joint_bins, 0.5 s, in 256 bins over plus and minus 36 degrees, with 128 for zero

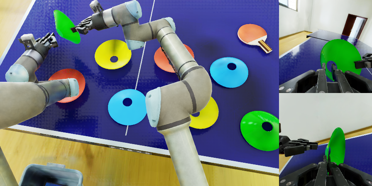R joints 109 -22 34 -143 -29 153, 760 355 209, 0 93 -36, 95 -12 -30, 3. L joints 96 -57 112 -216 -102 -187, 723 460 205, 94 -11 -33, -5 -98 19, 18. Camera -3 24 1023, 47 3 -88, 1 -100 -3

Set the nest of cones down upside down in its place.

127 129 125 133 134 147 1 128 128 128 128 128 128 53
